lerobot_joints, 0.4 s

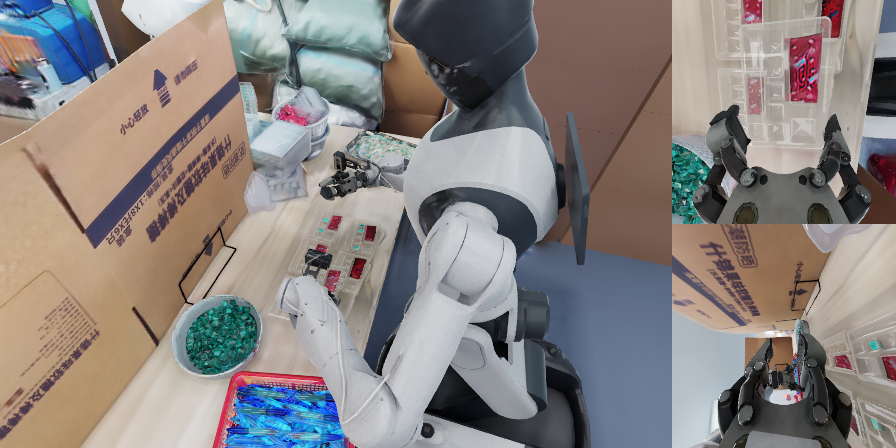R joints -100 -86 111 -103 6 -1 52, 418 -229 165, 83 55 -8, -7 -4 -100, 33. L joints 61 -40 -38 -107 59 -41 -36, 315 111 76, 8 -57 -82, -100 -3 -7, 107. Camera 75 693 1027, 21 -66 -72, -95 -30 -1
{"right_j1.pos": -99.7, "right_j2.pos": -85.5, "right_j3.pos": 110.5, "right_j4.pos": -102.9, "right_j5.pos": 6.2, "right_j6.pos": -0.5, "right_j7.pos": 52.2, "right_grip.pos": 27, "left_j1.pos": 60.7, "left_j2.pos": -39.9, "left_j3.pos": -37.7, "left_j4.pos": -107.2, "left_j5.pos": 58.7, "left_j6.pos": -40.7, "left_j7.pos": -35.9, "left_grip.pos": 88}

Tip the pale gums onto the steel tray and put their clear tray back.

{"right_j1.pos": -99.7, "right_j2.pos": -85.5, "right_j3.pos": 110.6, "right_j4.pos": -102.9, "right_j5.pos": 6.2, "right_j6.pos": -0.5, "right_j7.pos": 52.3, "right_grip.pos": 29, "left_j1.pos": 67.1, "left_j2.pos": -33.4, "left_j3.pos": -36.3, "left_j4.pos": -104.7, "left_j5.pos": 73.5, "left_j6.pos": -43.7, "left_j7.pos": -17.9, "left_grip.pos": 86}
